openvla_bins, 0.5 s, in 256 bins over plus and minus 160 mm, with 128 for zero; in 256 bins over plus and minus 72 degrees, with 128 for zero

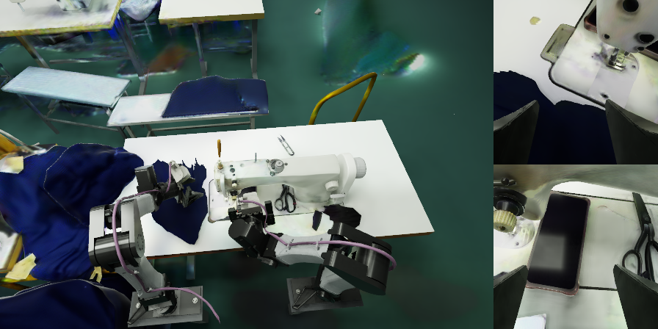R 17 152 913, -9 -63 77, 98 -19 -4, 87. L -188 84 986, 81 -25 53, 51 73 -46, 67. Camera 949, -2 -54 -84

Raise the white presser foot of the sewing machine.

112 129 151 131 130 129 255 149 131 144 135 139 132 195
